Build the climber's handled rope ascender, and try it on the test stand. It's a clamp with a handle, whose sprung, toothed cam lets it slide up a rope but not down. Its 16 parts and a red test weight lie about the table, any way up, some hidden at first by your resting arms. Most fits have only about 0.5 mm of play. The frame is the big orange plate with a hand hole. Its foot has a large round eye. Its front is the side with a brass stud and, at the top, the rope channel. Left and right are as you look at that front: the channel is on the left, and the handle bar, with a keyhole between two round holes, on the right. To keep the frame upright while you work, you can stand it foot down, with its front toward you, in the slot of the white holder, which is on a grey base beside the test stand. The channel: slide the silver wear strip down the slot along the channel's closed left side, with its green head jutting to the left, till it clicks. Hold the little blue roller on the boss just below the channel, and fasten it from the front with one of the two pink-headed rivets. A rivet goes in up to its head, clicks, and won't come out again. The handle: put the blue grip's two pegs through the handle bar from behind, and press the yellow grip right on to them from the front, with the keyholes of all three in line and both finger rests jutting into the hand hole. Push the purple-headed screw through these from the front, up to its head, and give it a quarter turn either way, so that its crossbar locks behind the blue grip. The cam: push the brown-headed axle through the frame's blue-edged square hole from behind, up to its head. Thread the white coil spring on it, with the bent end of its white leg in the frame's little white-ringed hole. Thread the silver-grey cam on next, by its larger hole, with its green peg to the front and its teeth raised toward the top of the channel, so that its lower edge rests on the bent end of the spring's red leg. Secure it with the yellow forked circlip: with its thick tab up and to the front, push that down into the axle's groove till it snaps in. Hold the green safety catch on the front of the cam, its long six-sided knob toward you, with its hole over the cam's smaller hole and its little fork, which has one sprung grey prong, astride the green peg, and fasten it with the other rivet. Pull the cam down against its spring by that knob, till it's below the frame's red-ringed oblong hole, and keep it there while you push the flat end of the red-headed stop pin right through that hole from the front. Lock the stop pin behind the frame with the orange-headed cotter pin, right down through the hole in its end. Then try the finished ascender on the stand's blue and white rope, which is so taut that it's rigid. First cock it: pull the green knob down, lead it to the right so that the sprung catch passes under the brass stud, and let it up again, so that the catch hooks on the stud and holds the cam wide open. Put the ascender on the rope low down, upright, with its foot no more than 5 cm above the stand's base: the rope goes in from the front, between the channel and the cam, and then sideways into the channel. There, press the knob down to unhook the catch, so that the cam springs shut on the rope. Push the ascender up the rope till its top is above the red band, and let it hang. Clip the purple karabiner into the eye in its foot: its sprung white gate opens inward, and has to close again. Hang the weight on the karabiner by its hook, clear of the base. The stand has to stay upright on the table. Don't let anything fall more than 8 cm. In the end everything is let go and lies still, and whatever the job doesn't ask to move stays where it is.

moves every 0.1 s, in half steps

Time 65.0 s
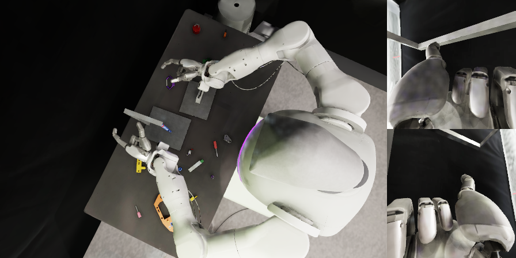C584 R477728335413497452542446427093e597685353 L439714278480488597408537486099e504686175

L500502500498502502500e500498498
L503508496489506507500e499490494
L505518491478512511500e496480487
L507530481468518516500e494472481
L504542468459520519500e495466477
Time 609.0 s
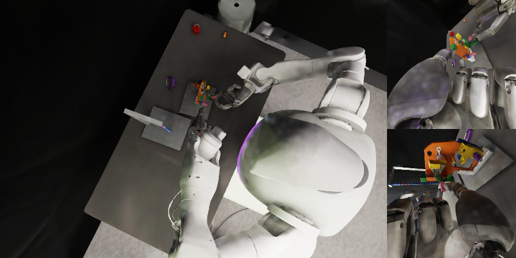C584 R527729313402519505515555582011e652699337 L511714294531533589488594469022e501635190

R496500503
R494500501
R494500501
hold
hold
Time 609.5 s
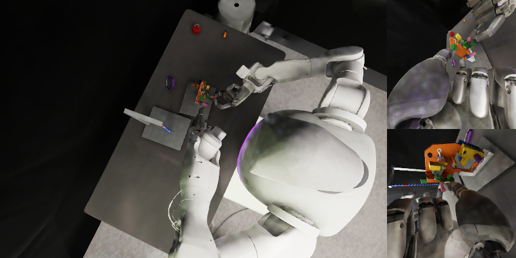C584 R526729313402519505515555582011e651699337 L511714294531533589488594469022e501635190

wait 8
R498498500
R496498501
R496500501502498498492
R496500501506498497492
R496500501504500501492
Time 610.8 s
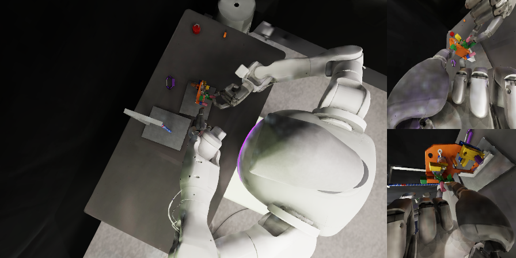C584 R525729313402520504515553583011e650699338 L511714294531533589488594469022e501635190

R496500501498500502492
R496500501494500501492e493498507
R496500501490500503492e493500505
R500500500500500500492
R500500500500500500492
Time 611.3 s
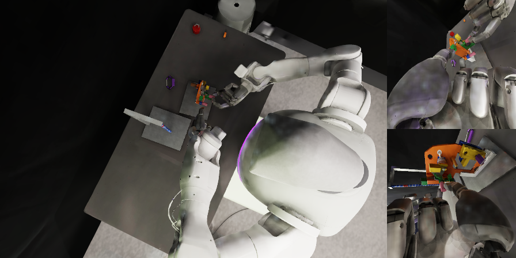C584 R524729314402519504514556581011e649699339 L511714294531533589488594469022e501635190

hold
hold
hold
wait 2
R500500500504500501492
R498502502508500501492
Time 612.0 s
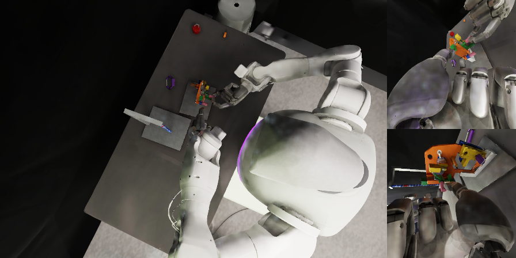C584 R524729314402519504514556582011e649700339 L511714294531533589488594469022e501635190

R498500502504498497492
R498496502501498494492
R498498502496500501492
R500500500500500500492
R500500500500500500492
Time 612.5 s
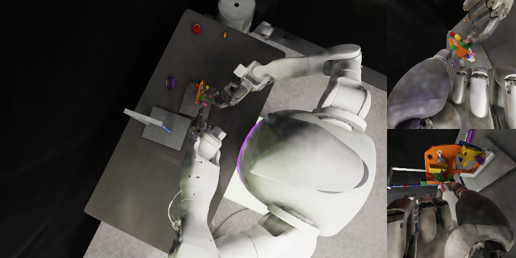C584 R524729314402520503514556582011e649699339 L511714294531533589488594469022e501635190

hold
hold
hold
hold
R502500500506500501492
R502500500510500501492
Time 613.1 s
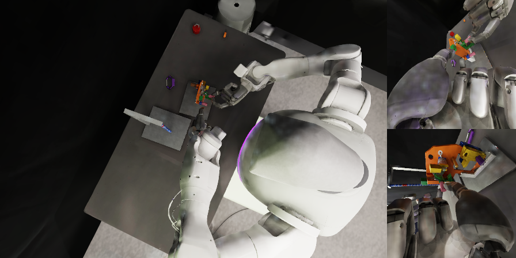C584 R524729314402519503513554583011e649699339 L511714294531533589488594469022e501635190

R502498502504498497492
R502496502501498492492
R500498500496500497492
R498500500491502505492
R498500500493502505492
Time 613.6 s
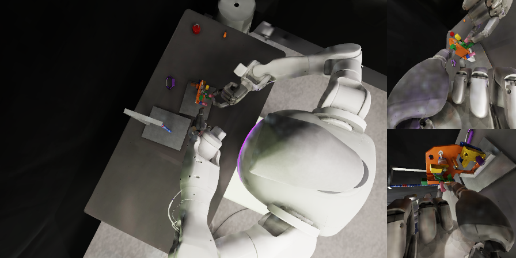C584 R524729314402520503514555582011e649699340 L511714294531533589488594469022e501635190

R500500500e497496506
Re497492508
hold
hold
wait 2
R500500500506500501492
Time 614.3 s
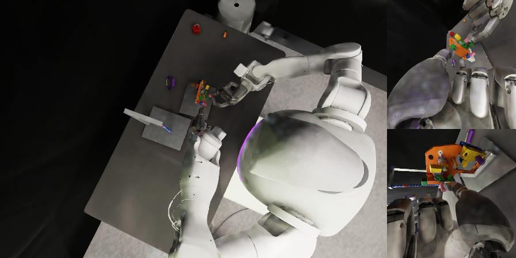C584 R524729314402520503514555582011e648698340 L511714294531533589488594469022e501635190

R498502500512500502492
R498500500506498497492
R498496502501496492492
R500500500500500500492
R500500500500500500492
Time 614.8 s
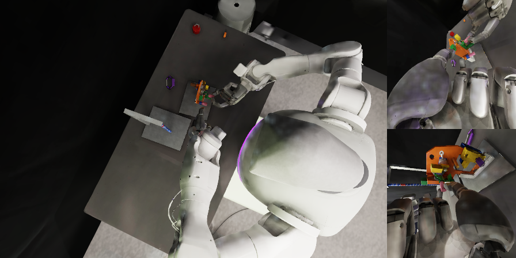C584 R524729314402521503514552584011e648697341 L511714294531533589488594469022e501635190

hold
hold
hold
hold
R500500498500502500492
R502500498500504500492
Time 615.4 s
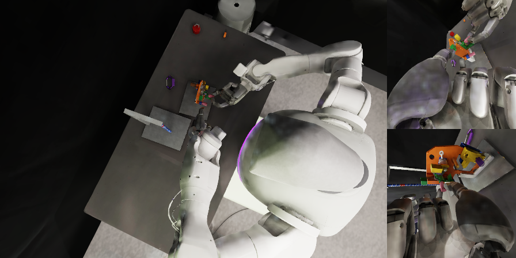C584 R524728314402522503515552584011e648697341 L511714294531533589488594469022e501635190

R500500498500506498492
hold
R500500498498504498492
R500500498498506498492
hold
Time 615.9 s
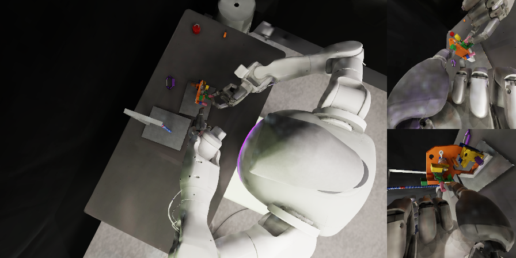C584 R524728314403524508519552583011e649697341 L511714294531533589488594469022e501635190

hold
hold
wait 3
R498500500504498499492
R498500502506498497492
R498500500504500501492
